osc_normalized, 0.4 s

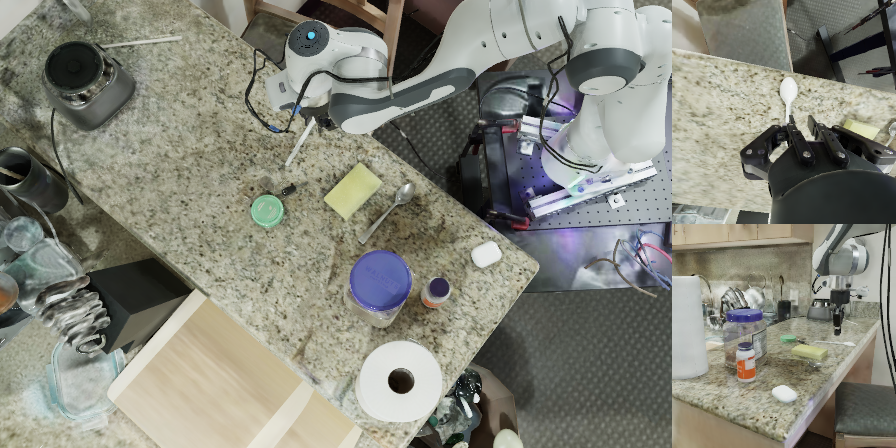R 619 -33 59, 0 0 -100, -85 52 0, 29. Camera 601 573 1401, -1 -27 -96, -100 4 0

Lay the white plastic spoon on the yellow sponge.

[0.033, -0.040, -0.037, 0.000, 0.000, 0.000, 0.37]
